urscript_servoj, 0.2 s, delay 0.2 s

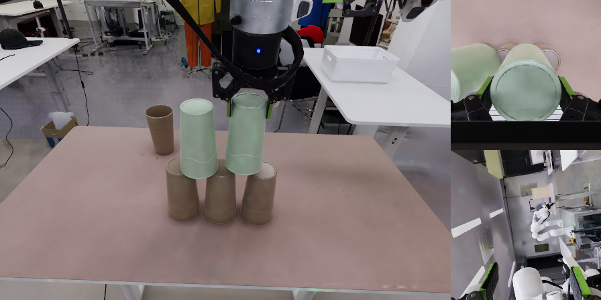R joints 18 -15 -18 -113 84 100 3, 523 -189 536, 15 99 -5, -17 -2 -99, 83. L joints -30 -2 -24 -97 8 102 -52, 361 -43 313, 17 -1 -98, -2 -100 0, 70. Camera -79 4 555, 79 -1 -61, 1 -100 3
servoj([0.3170, -0.2585, -0.3156, -1.9639, 1.4597, 1.7444, 0.0544]) # right
rq_move(0) # right
servoj([-0.5196, -0.0301, -0.4133, -1.7007, 0.1368, 1.7832, -0.9108]) # left
rq_move(39) # left

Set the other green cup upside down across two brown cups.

servoj([0.3259, -0.2660, -0.2907, -2.0238, 1.4789, 1.7819, 0.0037]) # right
rq_move(1) # right
servoj([-0.5145, -0.0430, -0.4106, -1.7563, 0.1326, 1.8282, -0.9092]) # left
rq_move(163) # left
